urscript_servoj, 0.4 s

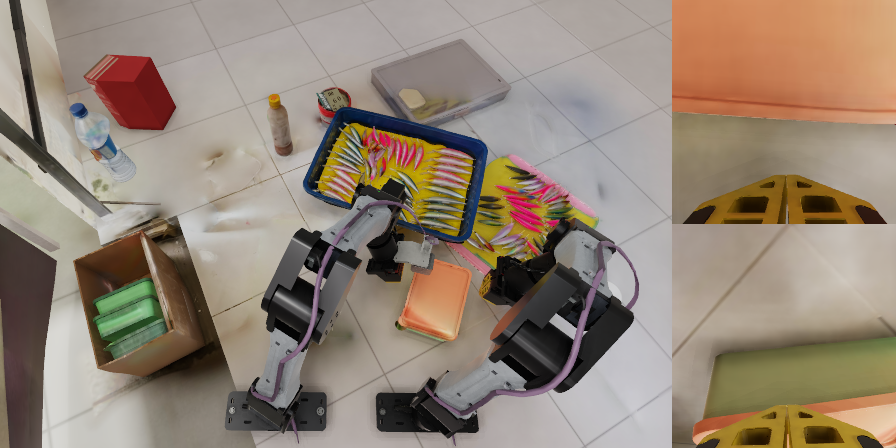R joints -41 107 74 -74 -17 65, 232 -289 77, -2 41 -91, -95 29 15, 0. L joints -30 118 84 -60 30 75, 273 -104 61, -31 -40 -86, -94 28 21, 0. Camera -4 33 854, 46 0 -89, 1 -100 0
servoj([-0.7204, 1.8748, 1.2836, -1.2855, -0.3001, 1.1260]) # right
rq_move(255) # right
servoj([-0.5259, 2.0589, 1.4636, -1.0530, 0.5288, 1.3006]) # left
rq_move(255) # left

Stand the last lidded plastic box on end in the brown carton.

servoj([-0.7178, 1.9262, 1.2164, -1.1929, -0.3166, 1.1354]) # right
servoj([-0.5232, 2.0962, 1.4458, -0.9469, 0.5452, 1.3044]) # left
